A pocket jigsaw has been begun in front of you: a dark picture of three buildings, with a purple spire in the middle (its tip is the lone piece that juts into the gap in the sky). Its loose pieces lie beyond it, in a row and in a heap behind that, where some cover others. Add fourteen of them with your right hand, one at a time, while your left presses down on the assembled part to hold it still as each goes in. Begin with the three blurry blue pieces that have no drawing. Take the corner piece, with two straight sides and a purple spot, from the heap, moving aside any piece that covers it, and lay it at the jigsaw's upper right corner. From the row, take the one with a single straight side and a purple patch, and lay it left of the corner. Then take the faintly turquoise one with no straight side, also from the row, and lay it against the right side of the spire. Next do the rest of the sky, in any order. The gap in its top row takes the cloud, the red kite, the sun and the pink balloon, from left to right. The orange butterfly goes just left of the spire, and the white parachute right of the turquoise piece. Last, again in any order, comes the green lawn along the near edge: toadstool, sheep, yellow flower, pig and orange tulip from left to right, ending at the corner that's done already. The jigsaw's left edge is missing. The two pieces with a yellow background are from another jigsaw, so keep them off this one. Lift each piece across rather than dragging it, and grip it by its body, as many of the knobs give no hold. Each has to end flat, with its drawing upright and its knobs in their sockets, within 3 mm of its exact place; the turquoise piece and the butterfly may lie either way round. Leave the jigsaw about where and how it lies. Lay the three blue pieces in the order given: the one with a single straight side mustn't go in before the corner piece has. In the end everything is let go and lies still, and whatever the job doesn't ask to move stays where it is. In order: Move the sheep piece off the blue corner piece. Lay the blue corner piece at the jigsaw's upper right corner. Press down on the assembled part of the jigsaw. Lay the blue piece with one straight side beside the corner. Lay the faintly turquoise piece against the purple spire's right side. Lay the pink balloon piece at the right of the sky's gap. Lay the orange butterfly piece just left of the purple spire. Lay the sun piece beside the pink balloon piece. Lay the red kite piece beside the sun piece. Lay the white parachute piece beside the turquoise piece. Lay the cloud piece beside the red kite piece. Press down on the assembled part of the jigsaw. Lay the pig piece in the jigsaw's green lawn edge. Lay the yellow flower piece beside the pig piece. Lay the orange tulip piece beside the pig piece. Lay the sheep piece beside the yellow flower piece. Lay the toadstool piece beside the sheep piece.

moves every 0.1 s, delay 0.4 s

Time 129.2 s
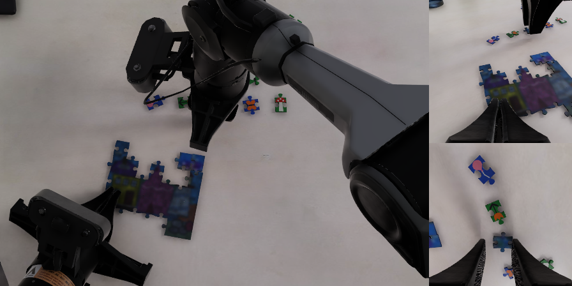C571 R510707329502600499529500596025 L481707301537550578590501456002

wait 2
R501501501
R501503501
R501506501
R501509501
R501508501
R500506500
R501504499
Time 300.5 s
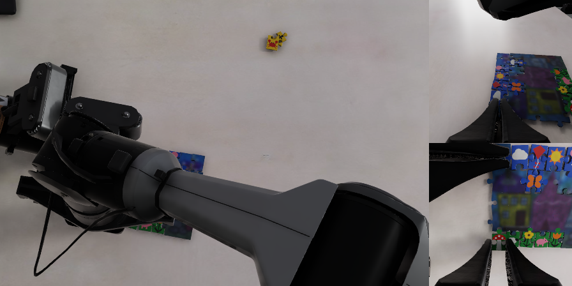C571 R479707294500600500598500482013 L483707314590543491491499400001

R500507497
R501507497
R501506498
R501506498
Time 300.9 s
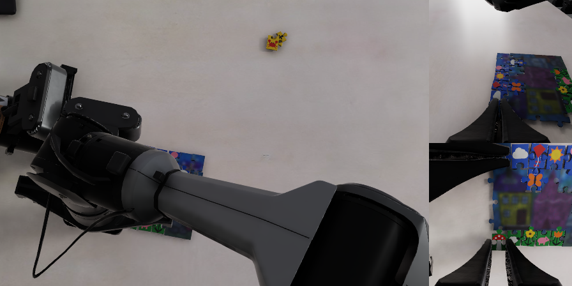C571 R478706294500600501598500481013 L483707314590543491491499400001

R501506498
R500505498
R500503498
R500502499
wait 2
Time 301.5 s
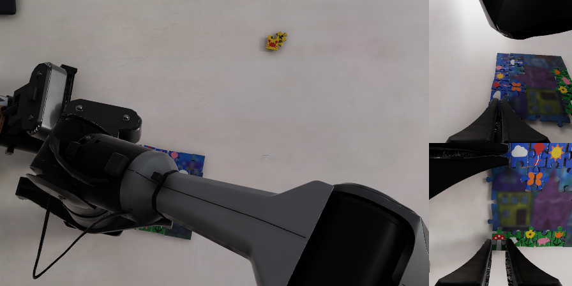C571 R478707294501600500598499481013 L483707314590543491491499400001

R500501500500500501514
R500500500500500501506
hold
hold
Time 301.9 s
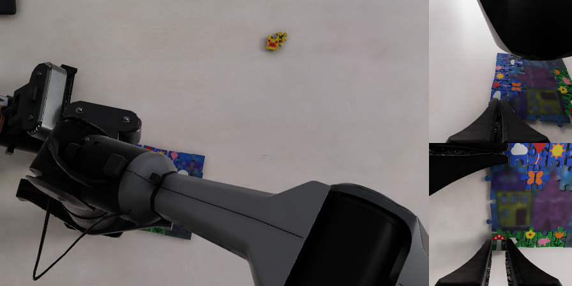C571 R478708294501600500598499481013 L483707314590543491491499400001

hold
hold
hold
R499496501 L500501500
